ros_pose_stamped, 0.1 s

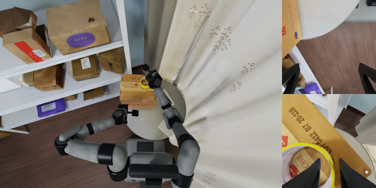R 592 1 311, 34 38 -86, 74 -67 0, 27. L 303 176 265, 1 -1 -100, -100 1 -1, 89. Camera 75 49 1333, 35 0 -94, 1 -100 0
right_pose: {position: {x: 0.5919, y: 0.0013, z: 0.3107}, orientation: {x: -0.881, y: -0.392, z: -0.243, w: 0.109}}
right_gripper: {position: 0.0269}
left_pose: {position: {x: 0.3028, y: 0.1763, z: 0.2650}, orientation: {x: 0.705, y: -0.709, z: 0.006, w: 0.001}}
left_gripper: {position: 0.0889}

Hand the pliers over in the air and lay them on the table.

right_pose: {position: {x: 0.5914, y: 0.0016, z: 0.3219}, orientation: {x: -0.881, y: -0.389, z: -0.246, w: 0.106}}
right_gripper: {position: 0.0277}
left_pose: {position: {x: 0.3028, y: 0.1765, z: 0.2650}, orientation: {x: 0.705, y: -0.709, z: 0.005, w: 0.001}}
